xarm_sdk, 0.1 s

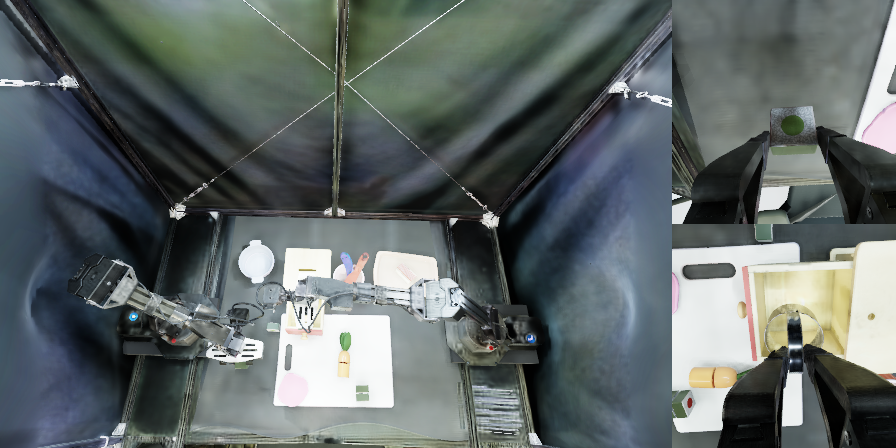R 29 81 184, 0 15 -99, 100 -1 0, 9. L -110 265 89, -11 -1 -99, 1 -100 1, 37. Camera -212 11 1236, 44 -1 -90, 2 -100 2
right.set_servo_cartesian([29.0, 81.4, 183.7, 180.0, -8.8, 89.7])
right.set_gripper_position(125)
left.set_servo_cartesian([-110.0, 265.2, 89.0, 179.7, 6.4, 0.6])
left.set_gripper_position(513)

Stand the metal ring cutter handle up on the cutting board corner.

right.set_servo_cartesian([26.7, 50.7, 193.9, 180.1, -8.7, 96.5])
right.set_gripper_position(0)
left.set_servo_cartesian([-97.5, 245.7, 105.4, 179.3, 6.4, 0.5])
left.set_gripper_position(333)
